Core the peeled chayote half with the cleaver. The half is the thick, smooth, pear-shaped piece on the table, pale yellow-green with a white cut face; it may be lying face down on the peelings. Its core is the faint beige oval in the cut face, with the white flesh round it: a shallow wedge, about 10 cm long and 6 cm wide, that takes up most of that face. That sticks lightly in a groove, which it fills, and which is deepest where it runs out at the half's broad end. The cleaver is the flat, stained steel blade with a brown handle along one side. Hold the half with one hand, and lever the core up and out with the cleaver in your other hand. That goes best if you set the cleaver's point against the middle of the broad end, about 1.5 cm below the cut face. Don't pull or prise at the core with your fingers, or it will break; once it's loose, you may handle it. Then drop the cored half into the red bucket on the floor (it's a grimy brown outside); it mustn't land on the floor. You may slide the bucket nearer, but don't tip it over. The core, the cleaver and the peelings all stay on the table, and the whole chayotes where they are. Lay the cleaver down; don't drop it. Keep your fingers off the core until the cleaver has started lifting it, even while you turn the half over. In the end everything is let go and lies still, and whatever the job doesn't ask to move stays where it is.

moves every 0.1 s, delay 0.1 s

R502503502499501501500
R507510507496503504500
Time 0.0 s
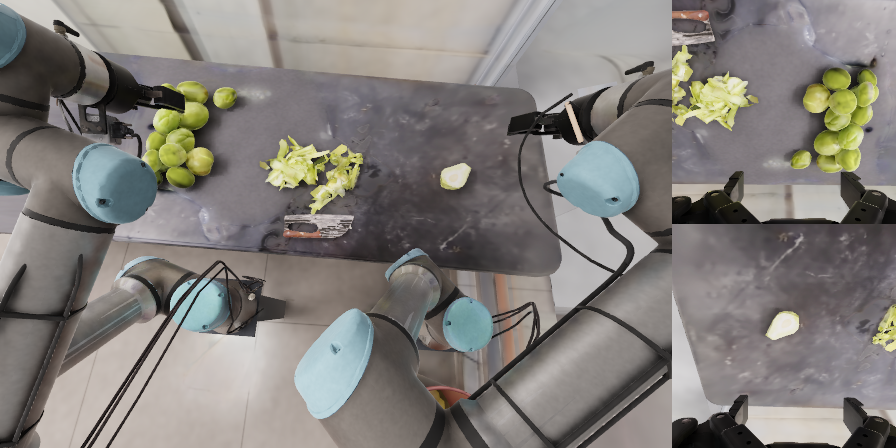C573 R599623338502588547400498508088 L413621352501589546400498506088

R514522515492506509500
R521538525487510514500
R527555535482515519500
R530575543476519522500
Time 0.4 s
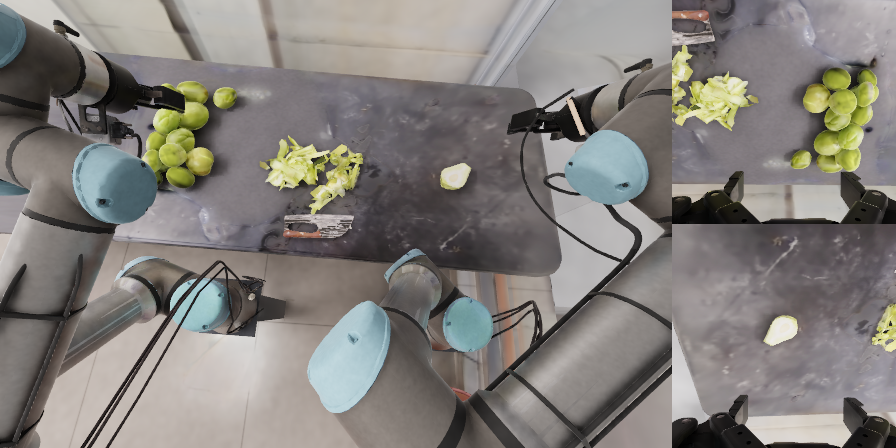C573 R602628341498591541401492512088 L413621352501589546400498506088

R531593548470522523500
R528611551465524523500
R520590539472518517500
R514601538470519515500
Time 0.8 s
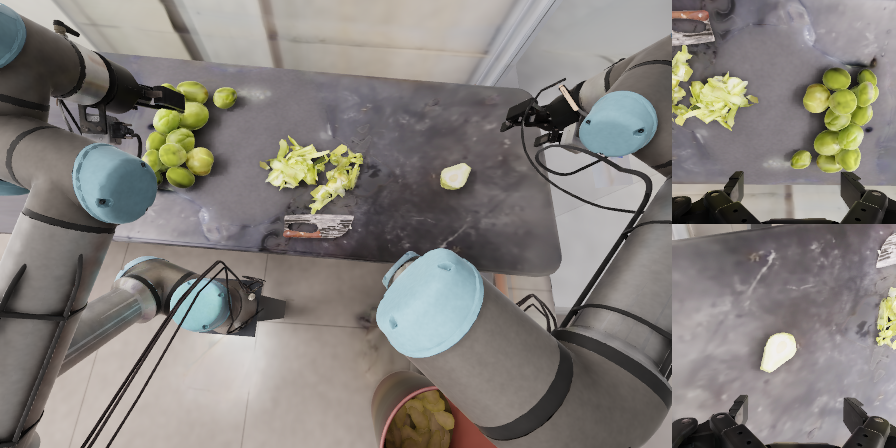C573 R609648352485597521408478533088 L413621352501589546400498506088

R508611535467519513500
R502625532464520511500
R499601524471515508500
R494605519470514506500
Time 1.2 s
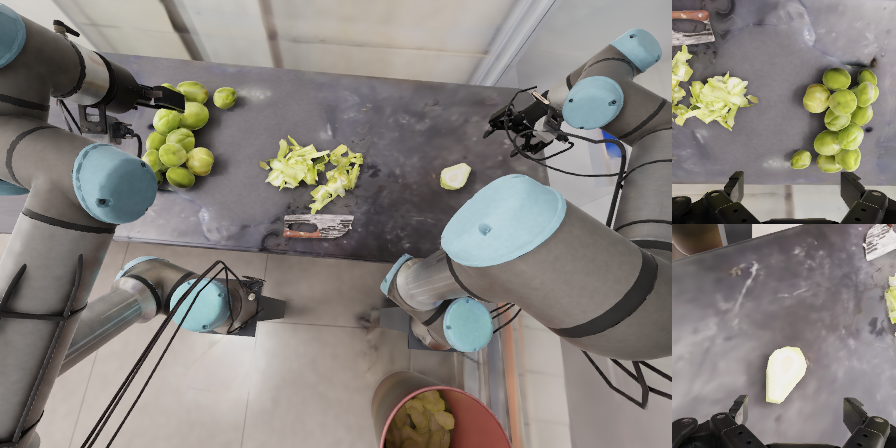C573 R612674360474597498418479553088 L413621352501589546400498506088

R491603514471513504500
R488602510471512502500
R487593506474511501500
R489573503479508500500
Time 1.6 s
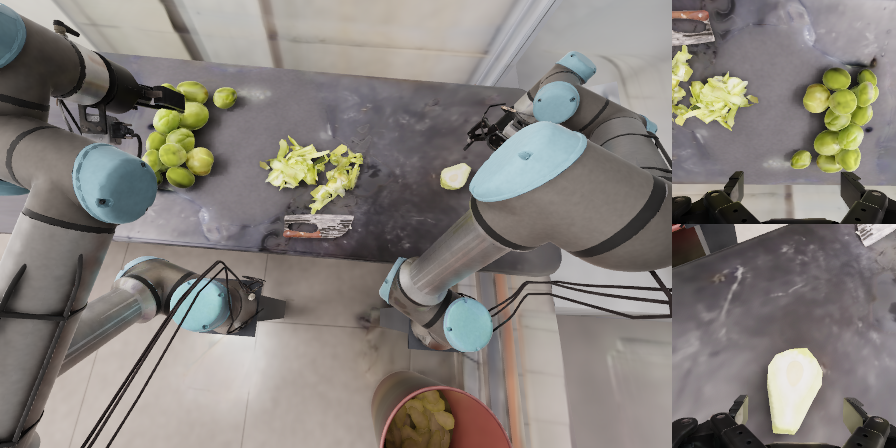C573 R610699364469592478425490565088 L413621352501589546400498506088

R492549501486505500500
R495529501492503500500
R497515500496502500500
R499507500
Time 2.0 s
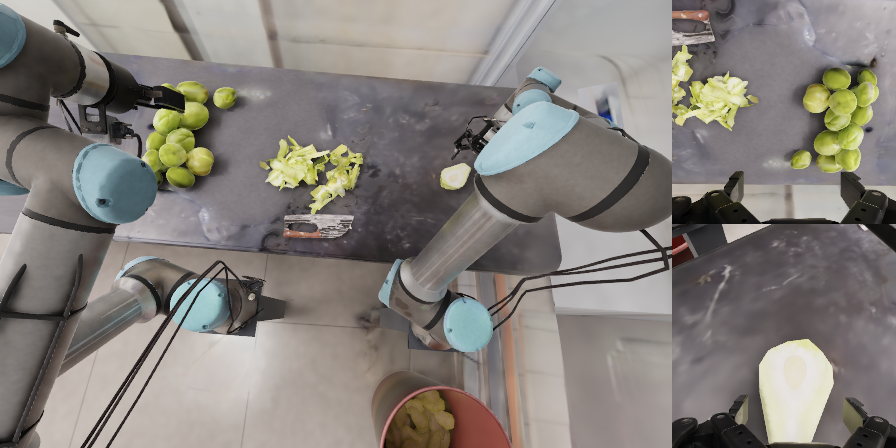C573 R608713365467589467429499570088 L413621352501589546400498506088

R500503500
hold
hold
hold
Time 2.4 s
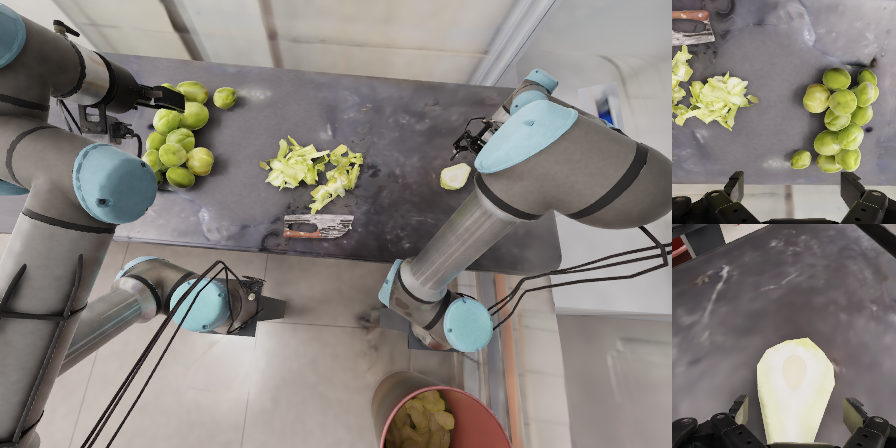C573 R607714364466588467429500571088 L413621352501589546400498506088

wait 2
L501501500
L504503501500499499500
L508507503499497498500
L513513505498495496500
L519519507497493494500
L526525509496491493500
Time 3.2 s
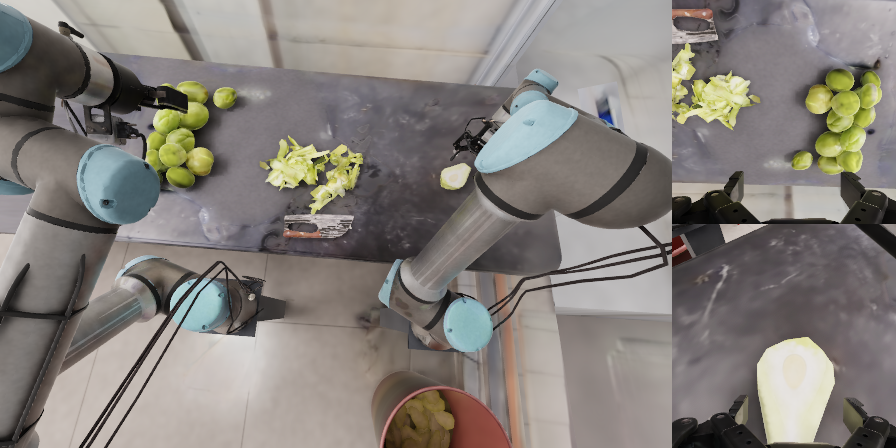C573 R608714365467588467429500571088 L414623352501589546400499504088

L532530510495489491500
L538536510494487490500
L542541509493485489500
L547546508493483488500
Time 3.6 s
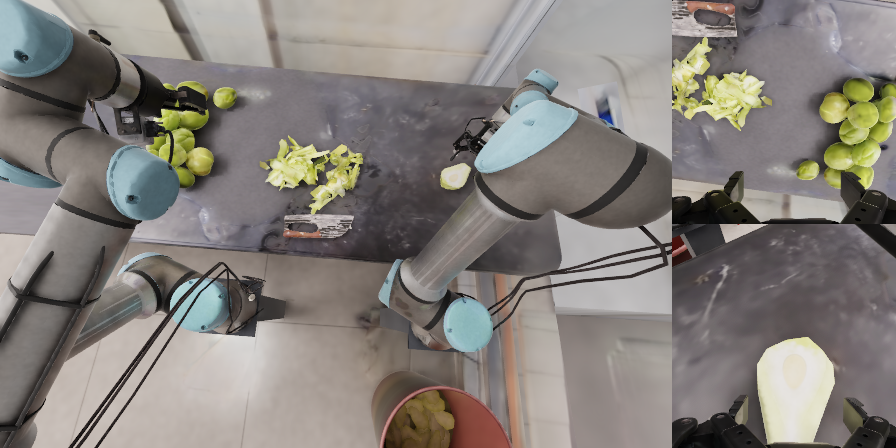C573 R608714365467588467429500571088 L421629355504590543400506495088

L551550506492481488500
L554554503491479487500
L557557500490478487500
L558560496489476488500
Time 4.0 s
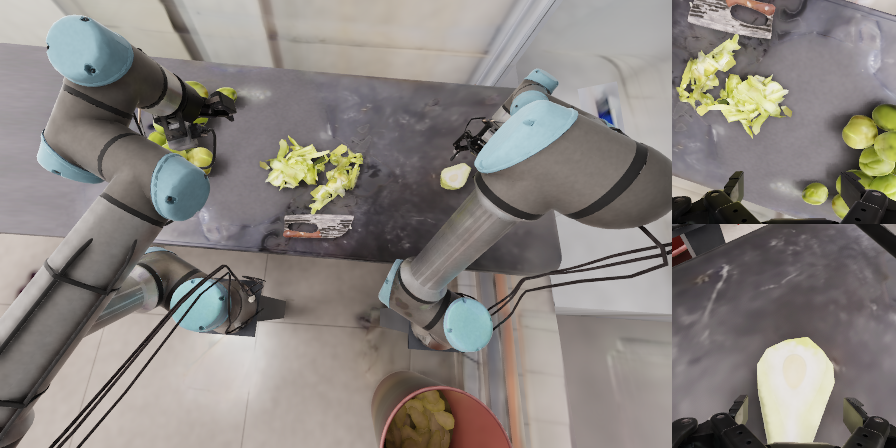C573 R608714365467588467429500571088 L433641356507592538403516479088

L559563491488475488500
L560565487488474489500
L559567482487473490500
L558568478487472491500
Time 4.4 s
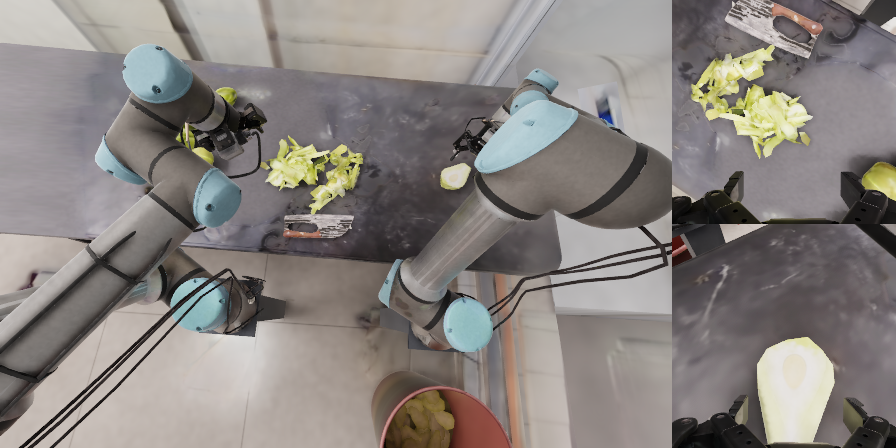C573 R608714365467588467429500571088 L447656355509595530412522458088

L555568473487471492500
L553568469487471493500
L549567465487471494500
L545566462487471495500
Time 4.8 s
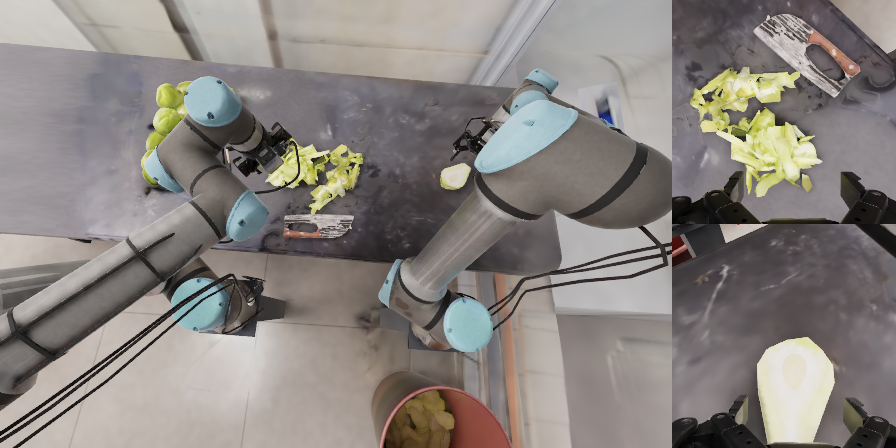C573 R608714365467588467429500571088 L461672349510597522426522436088

L541565459487470496500
L536563457488471498500
L531561456489471499500
L527558455490472500500
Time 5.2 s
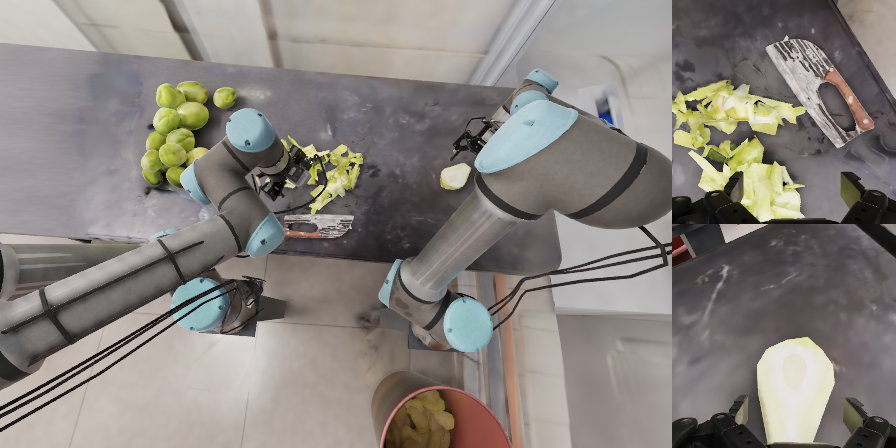C573 R608714365467588467429500571088 L471688339509599514445517418088

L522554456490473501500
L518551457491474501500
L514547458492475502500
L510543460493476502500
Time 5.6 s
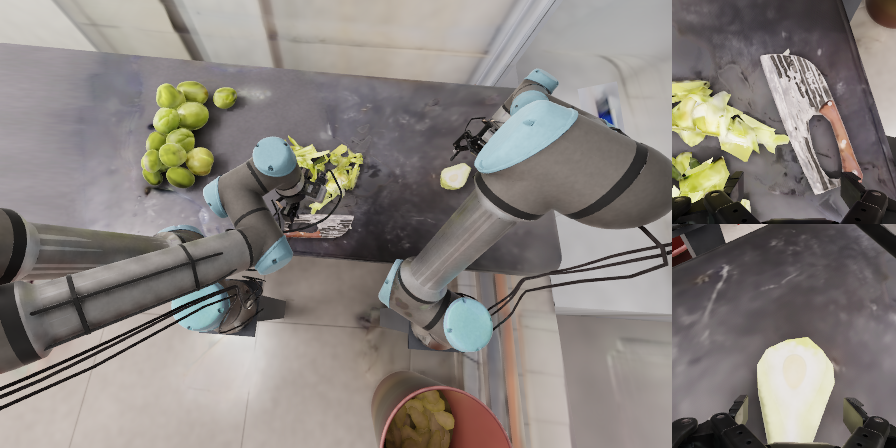C573 R608714365467588467429500571088 L477701329506600507465509407088

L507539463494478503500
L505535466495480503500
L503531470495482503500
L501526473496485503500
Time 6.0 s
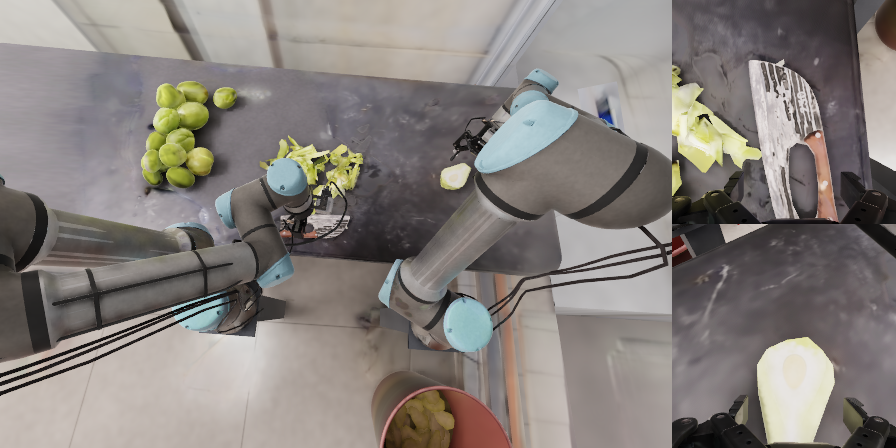C573 R608714365467588467429500571088 L479711320503600503483504401088

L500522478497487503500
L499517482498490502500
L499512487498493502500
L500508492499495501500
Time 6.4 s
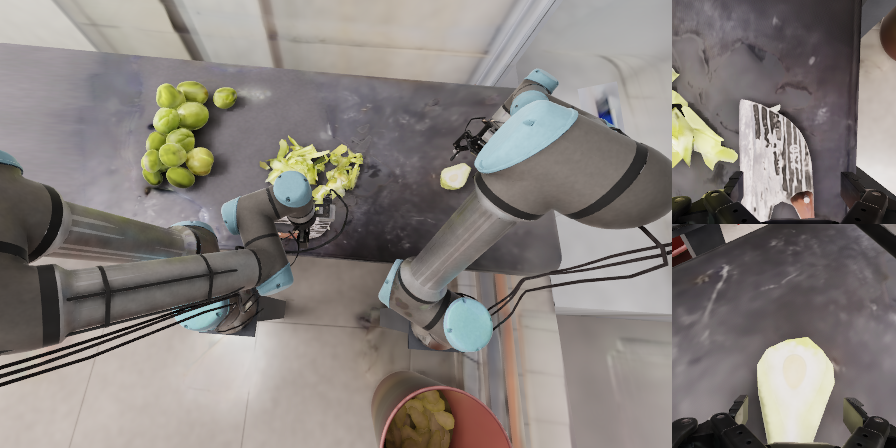C573 R608714365467588467429500571088 L479716314501600501495501400088

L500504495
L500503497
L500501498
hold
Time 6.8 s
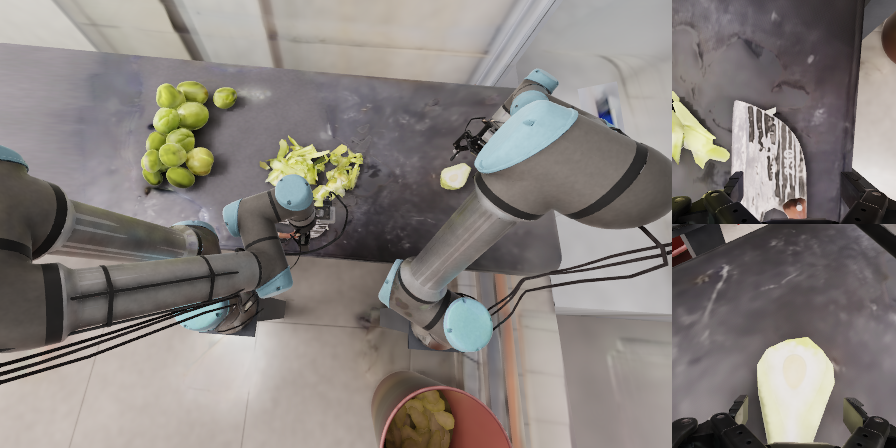C573 R608714365467588467429500571088 L479717313500600500498500400088

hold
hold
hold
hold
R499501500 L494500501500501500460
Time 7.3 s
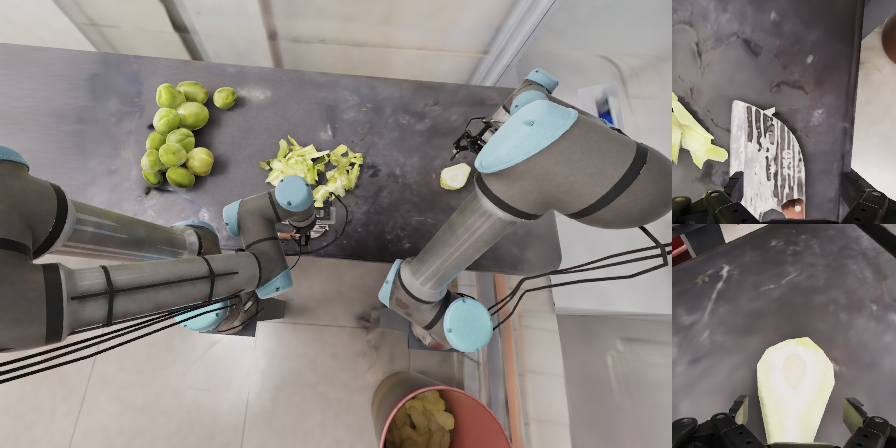C573 R608714365467588467429500571088 L479718312500600500498500400088

L488500501500501500460
L482500501500501500460
L478500500
R499502500 L476500500500500500467
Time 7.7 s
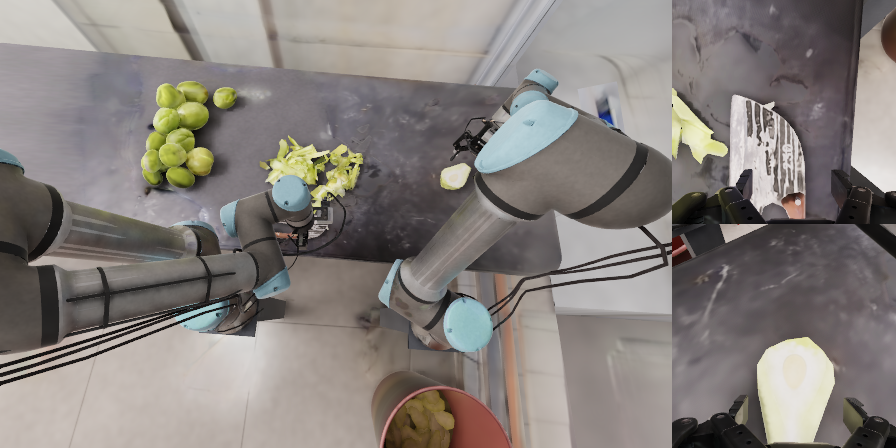C573 R607714365467588467429500571088 L476718312500600500498500400067

R499502500 L476500500500500500481
R499502500 L479500500500500500493
R498502500 L479500500500500500493
L478500500
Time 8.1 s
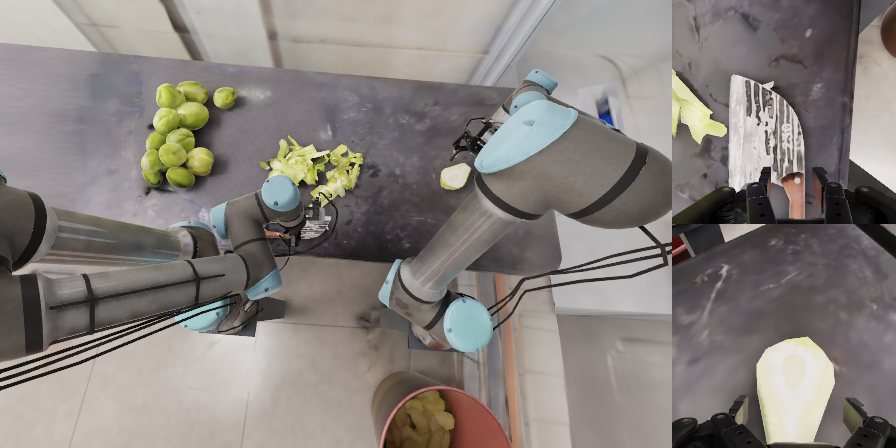C573 R607715365467588467429500571088 L471718312500600500497500400041

L477500500
R499501500 L477500500
L477501500
L478501500
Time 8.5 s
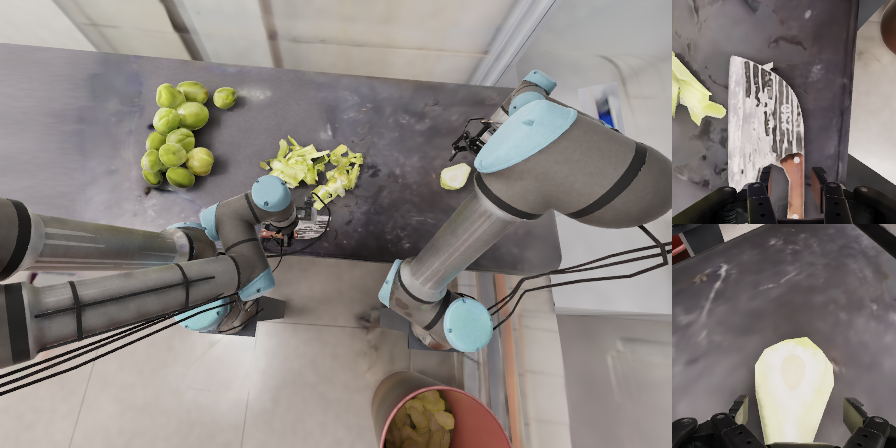C573 R607715365467588467429500571088 L466718312500600500497500400041

R500501499 L480500500500501500500
L484500500
R499503498 L489502501
R498506498 L493504501
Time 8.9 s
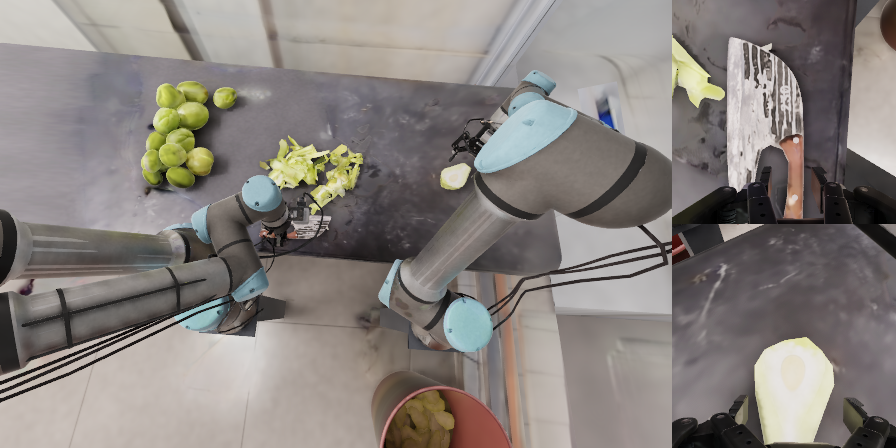C573 R607715364467588467429500571088 L461718312500600500497500400041

R497508497 L496505501
R497509497 L498506501
R497507497 L499505500
R497507497 L499505500
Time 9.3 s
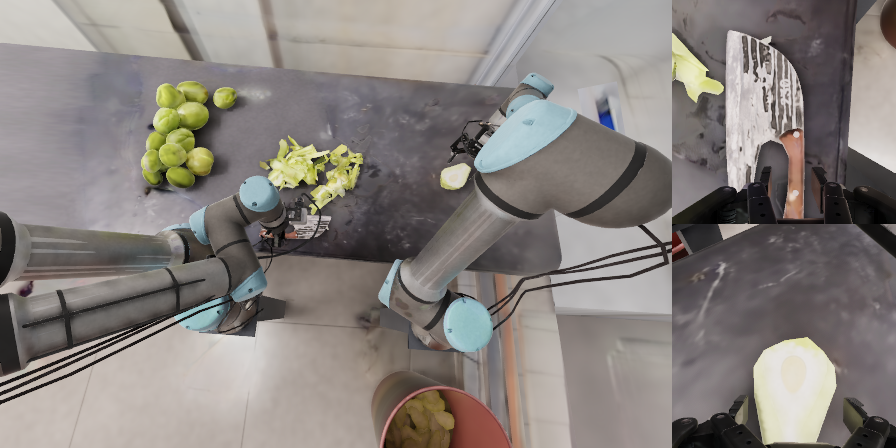C573 R606717364467588467429500571088 L460719312500600500497500400041

R497506497 L500505500
R498507498 L500505500
R498506498 L500506500
R498506498 L500505500
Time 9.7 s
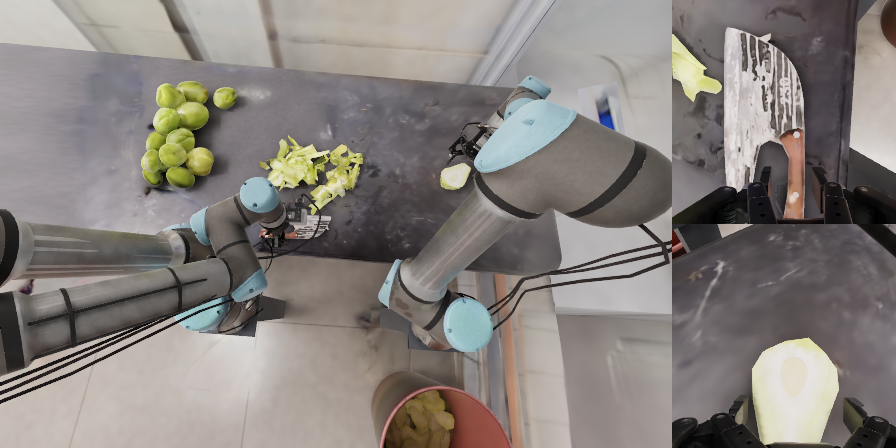C573 R606719363467588467429500571088 L460720312500600500497500400041

R498506498 L500505500
R498505498 L500505501
R498505498 L500504501
R498504498 L500504501
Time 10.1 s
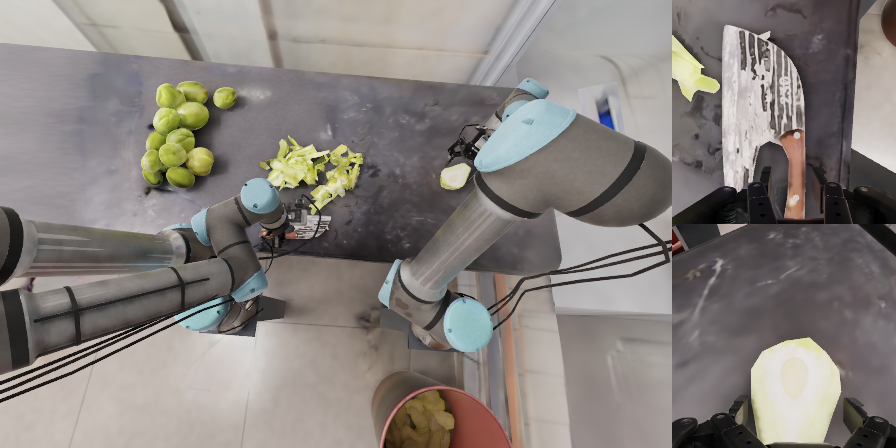C573 R605720363467588467429500571088 L460721312500600500497500400041

R498504499 L500503500
R498504499 L500503500
R498504499 L500503500
R499503499 L500503500
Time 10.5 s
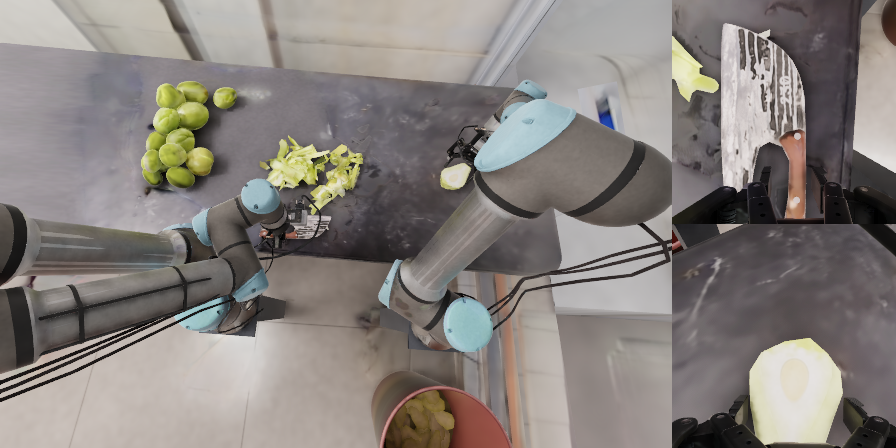C573 R605721362467588467429500571088 L460722312500600500497500400041

R499503499 L500503500
R499503499 L500503500
R499503499 L500503500
R499504499 L500503501
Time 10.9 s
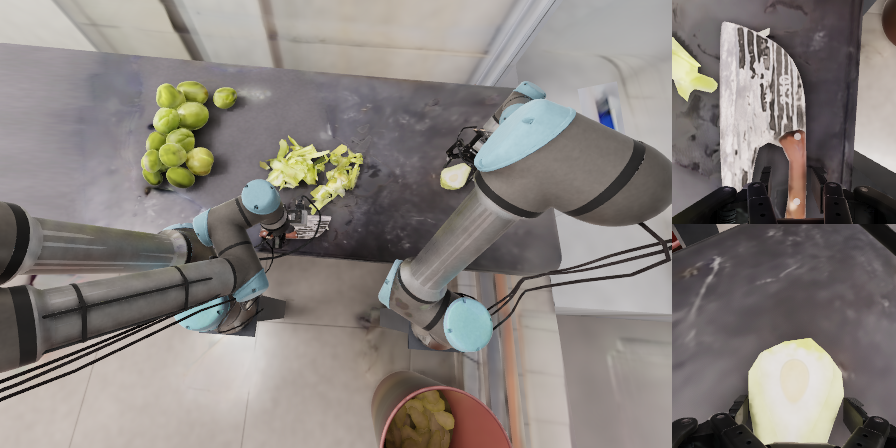C573 R604722362467588467429500571088 L460723312500600500497500400041

R499504499 L500503501
R499503499 L500503501
R499502499 L500502500
hold
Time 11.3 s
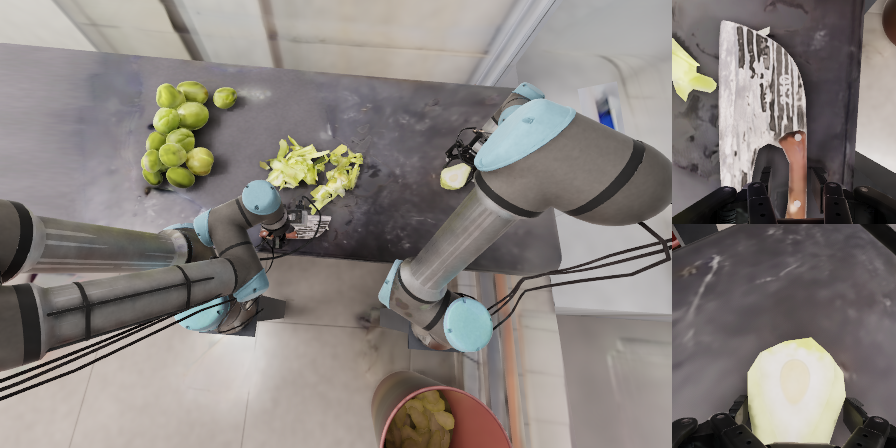C573 R604723362467588467429500571088 L460724312500600500497500400041

hold
hold
R500500500500500500460 L500500500500500500460
R500500500500500500460 L500500500500500500460
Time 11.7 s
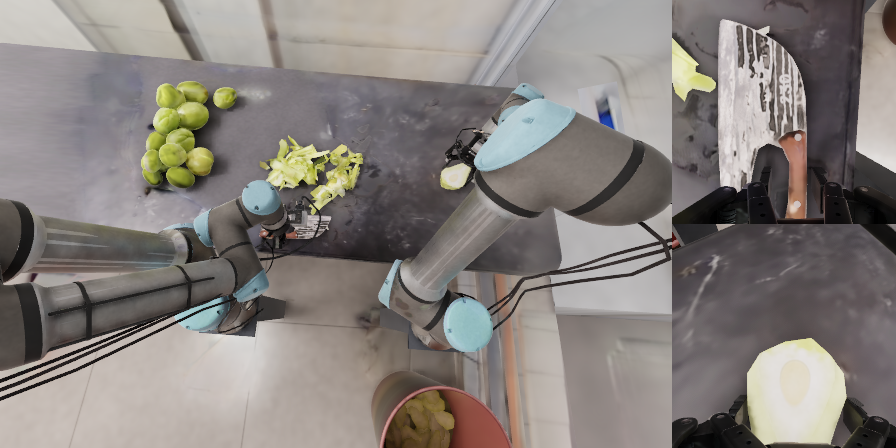C573 R604723361467588467429500571088 L460724312500600500497500400041

R500500500500500500460 L500500500500500500460
hold
R500500500500500500460 L500500500500500500474
R500500500500500500460 L500500501500500500473
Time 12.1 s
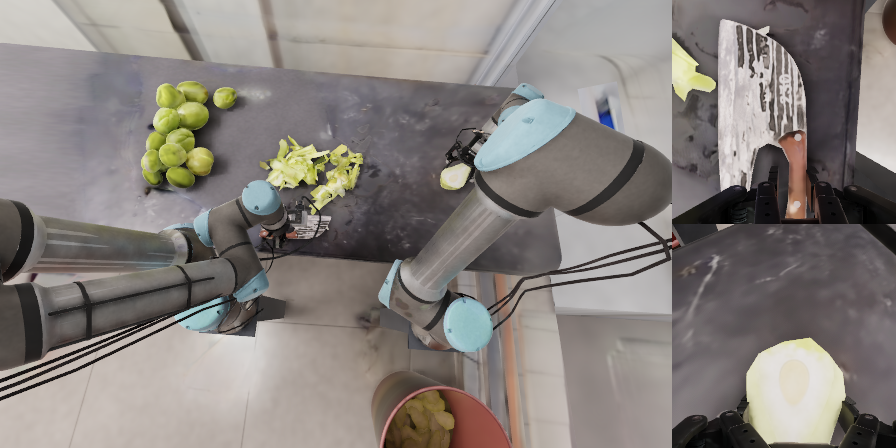C573 R604723361467588467429500571079 L460724312500600500497500400028

R500500500500500500460 L500500501500500500473
R500500500500500500460
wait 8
R500496500 L500495500
R501492500500502500490 L500491500
R505490499500510500490 L500486500
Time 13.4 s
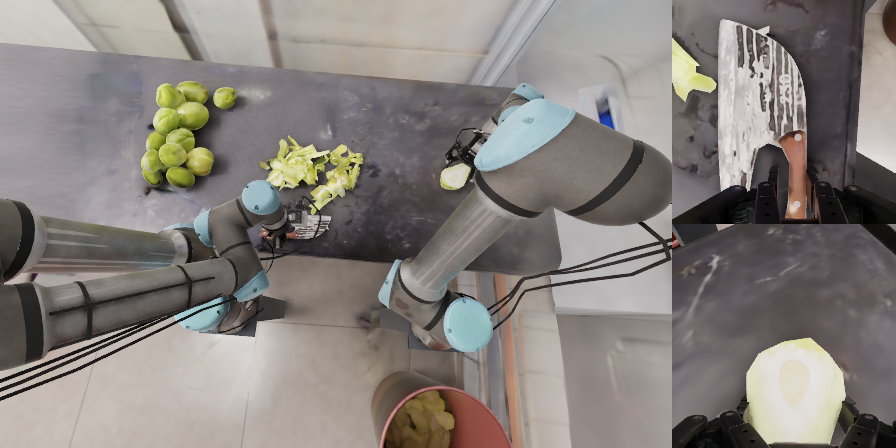C573 R604723361467588467429500571079 L459724312500600500497500400028

R509489499500517500490 L501482501
R510491499500517500490 L501484501
R512494498500521500490 L501484501
R513496498500523500490 L501484501
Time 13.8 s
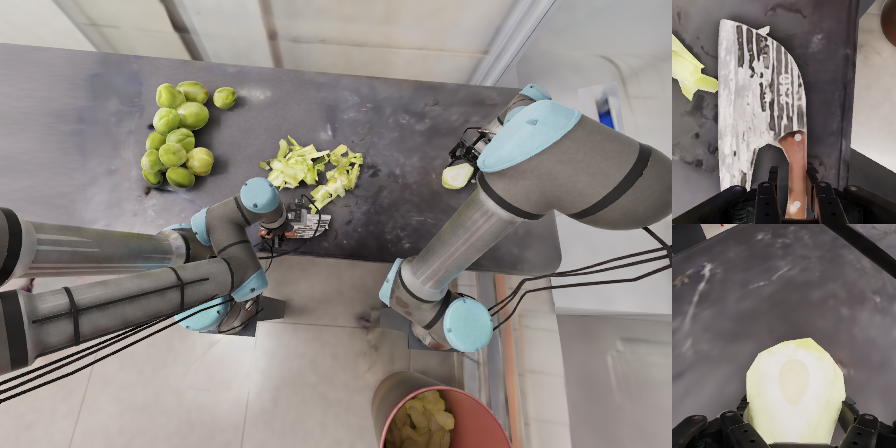C573 R605721361463588470437500578079 L459720312500600500497500400028

R512497498500521499490 L501486500
R512498498500521499490 L501486500
R512498498500521500490 L501487500
R512499499501521500490 L501487501
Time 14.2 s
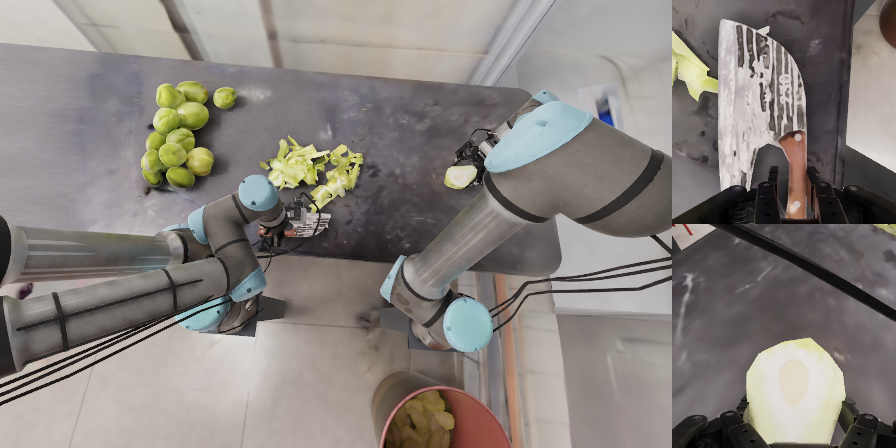C573 R608720361459588477452501588079 L459717312500600500497500400028

R509499499501516500490 L501489501
R509499499501516500490 L501490501
R509499499500515500490 L501490501
R509499499500515500490 L501491501
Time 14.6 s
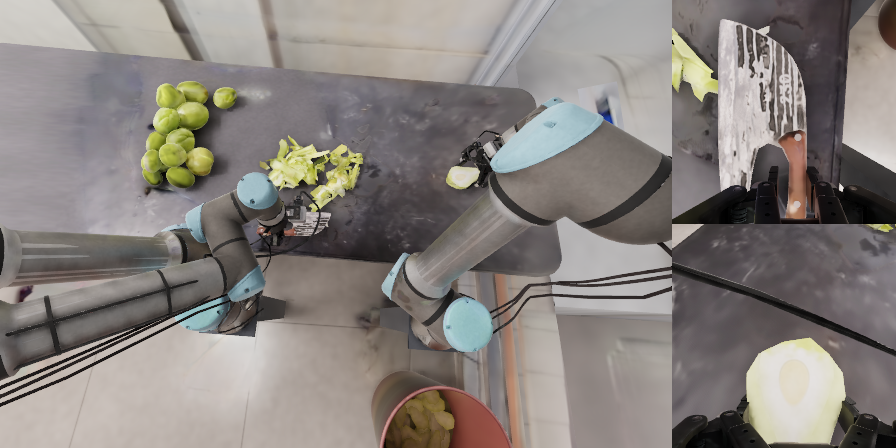C573 R610721360455588484466500594079 L459715312500600500497500400028

R509499499500514500490 L500491501
R508498499500512499490 L500492501
R507499499500511499490 L500492501
R506500500500510499490 L501493501
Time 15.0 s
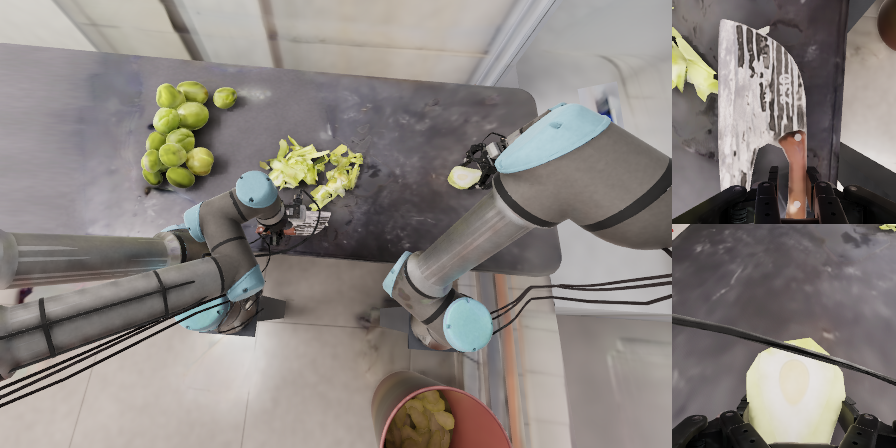C573 R612721360454588489477500597079 L459713312500600500497500400028

R506501500501509500490 L501493501
R505501500501508500490 L501493501
R505501500501508500490 L501494501
R505501500500507500490 L501494501
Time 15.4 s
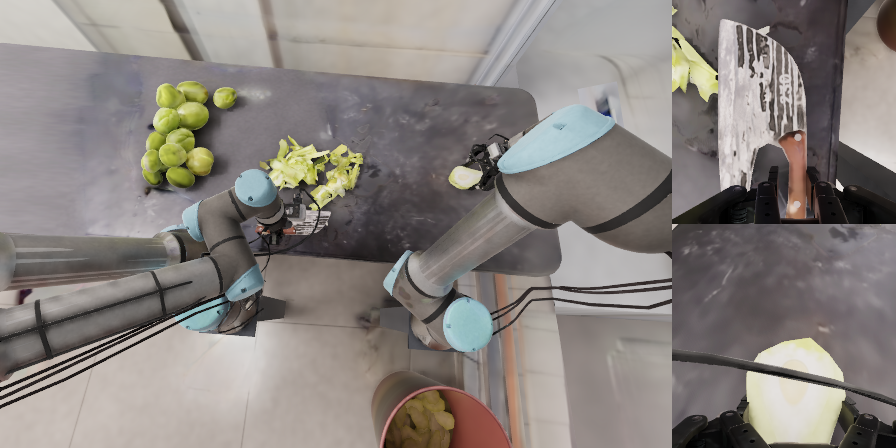C573 R613721360453588492484500599079 L459712312500600500497500400028

R505501499500507500490 L501495500
R505501499500507500490 L501495500
R505501499500507500490 L500495500
R504500500500506499490 L501495501
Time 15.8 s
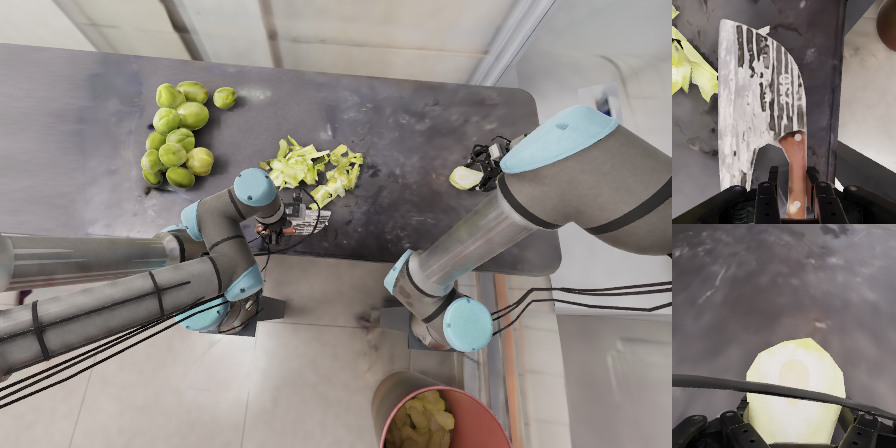C573 R614722360453588495490500599079 L459711312500600500497500400028

R503501500500504499490 L501495501
R503501500 L501495501
R502502500 L501495501
R502502500 L501494501
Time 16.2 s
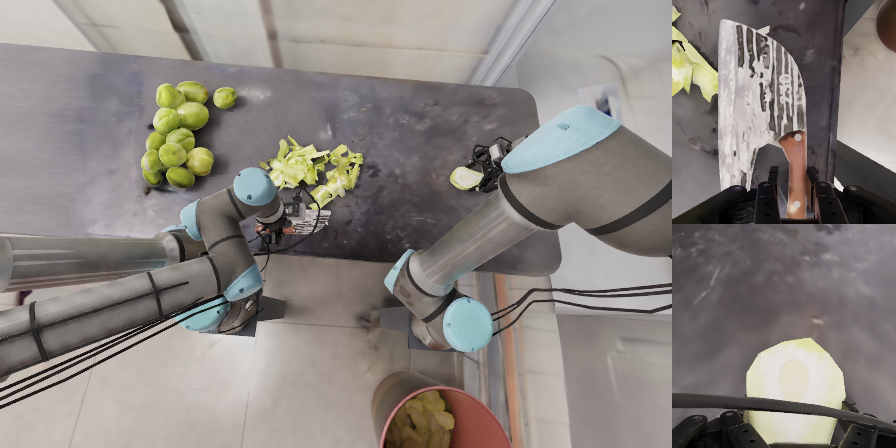C573 R614722359453588496494501600079 L459710312500600500497500400028

R501502500 L501495501
L500496501
L500497501
L500498501
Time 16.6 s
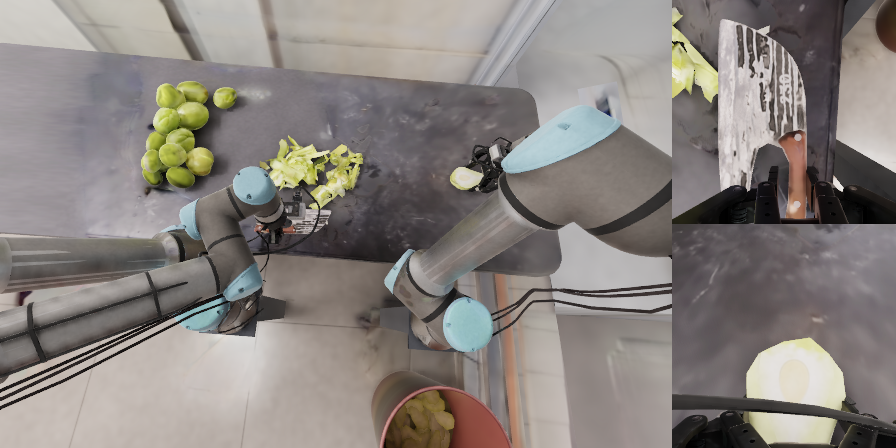C573 R614723360453588497494500600079 L459709312500600500497500400028

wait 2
L505497502
L516491508500502500490
L534483517500505500490
L555475529500508500490
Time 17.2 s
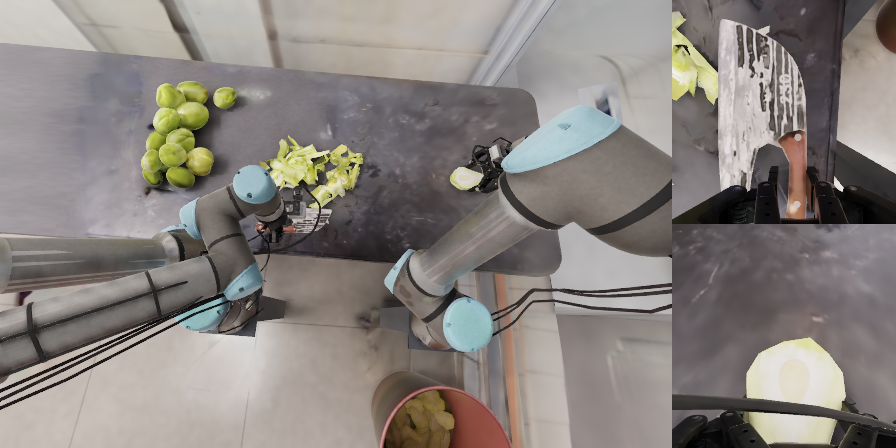C573 R615723359453588497494500600079 L461708313500600500496500400028

L578469541500511500490
L601469552500513500490
L620474562500516500490
L597483550500512500490
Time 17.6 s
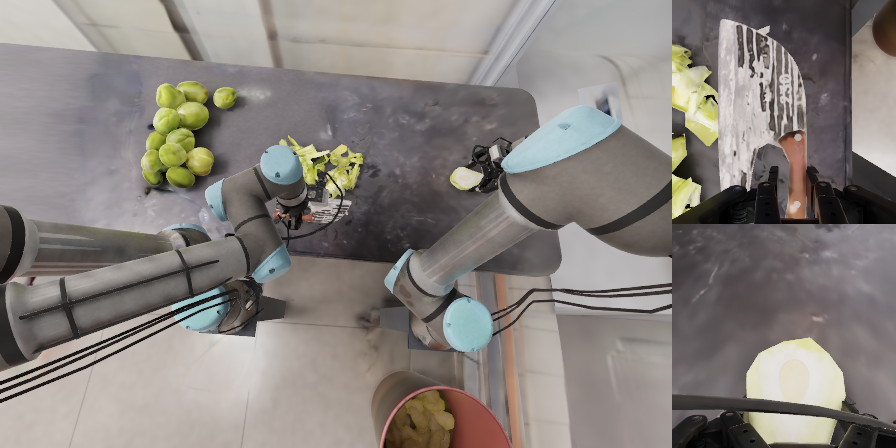C573 R615723359453588497494500600079 L478700322500600500488500401028

L607492555500514500490
L615503559500515500490
L593506548500512500490
L603517553500513500490
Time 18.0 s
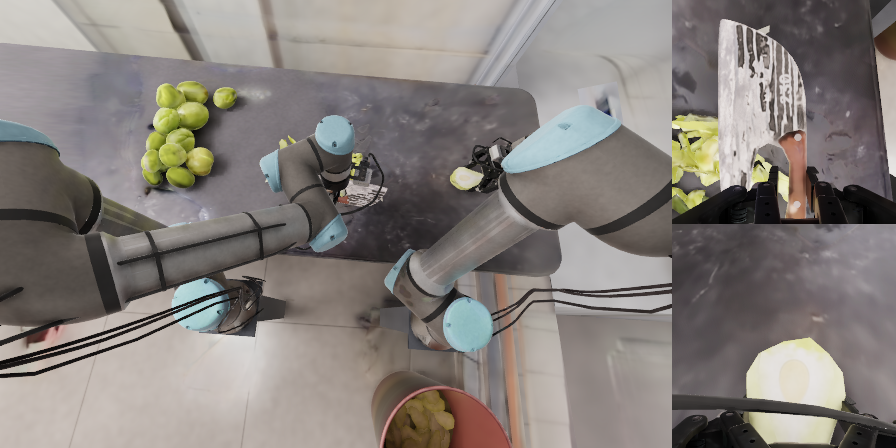C573 R615723359453588497494501600079 L504697335500600500476500403028

L607528555500514500490
L613540559500515500490
L589535546500512500490
L585542544500511500490
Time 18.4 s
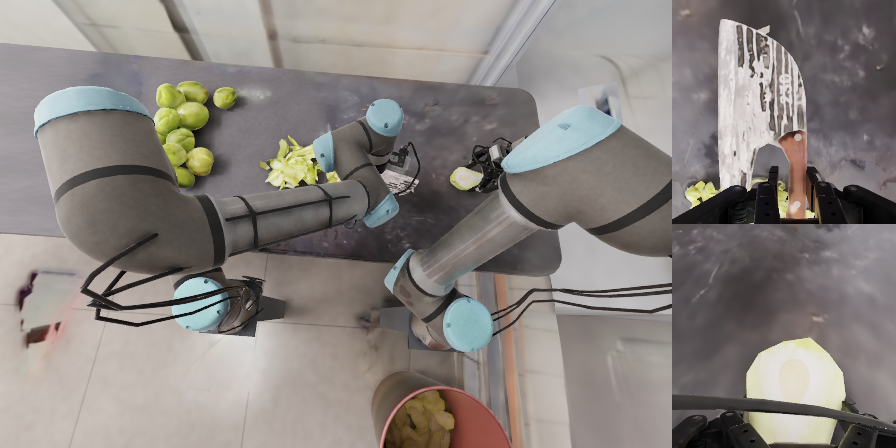C573 R615723359453588497494501600079 L529702348500600500465500406028

L575544538500510500490
L567543534500509500490
L552537527500508500490
L535526518500505500490
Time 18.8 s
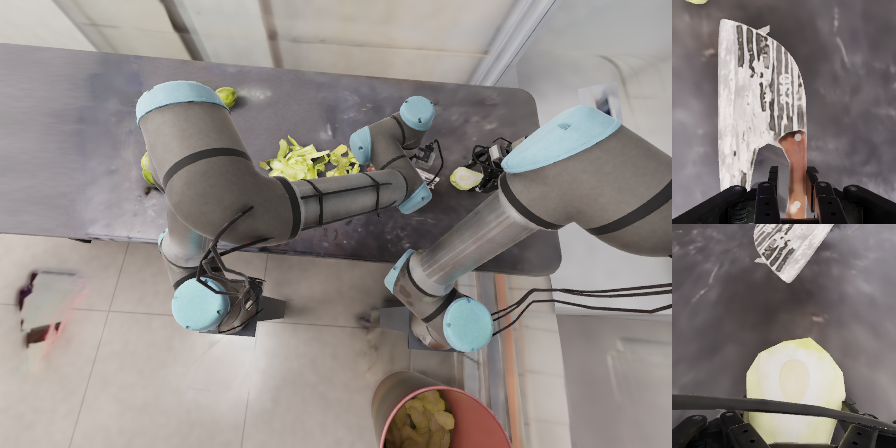C573 R615723359453588497494501600079 L548712358500600500457500409028

L521517510500503500490
L511510505
L505506502
L502503501
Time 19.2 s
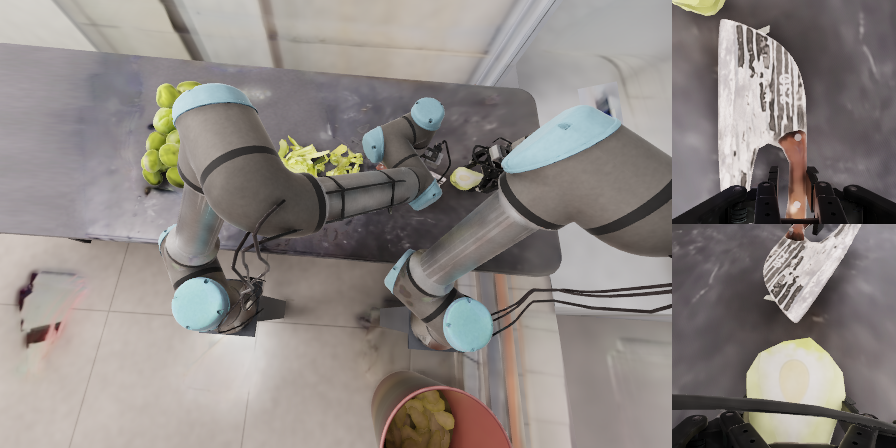C573 R615723359453588497494501600079 L555716361500600500455500411028

L501502500
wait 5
L500502497
L501503494500498500490
L507503495
L512503496
